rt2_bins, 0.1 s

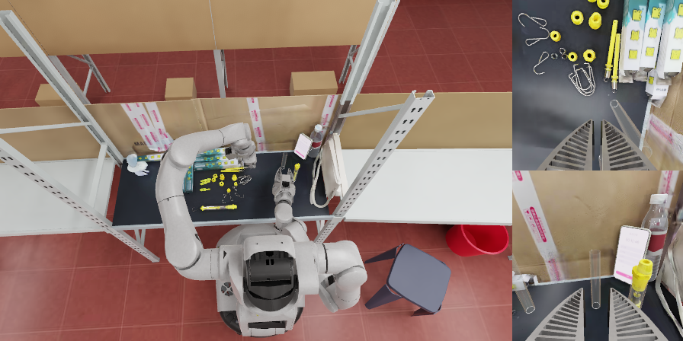R 517 -131 118, 90 -13 -43, -15 -99 0, 33. L 559 22 116, 11 -16 -98, 99 7 10, 10. Camera -173 45 1453, 46 -2 -89, -5 -100 0

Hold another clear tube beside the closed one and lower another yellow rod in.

0 133 129 125 129 129 127 180 134 134 122 129 127 125 230
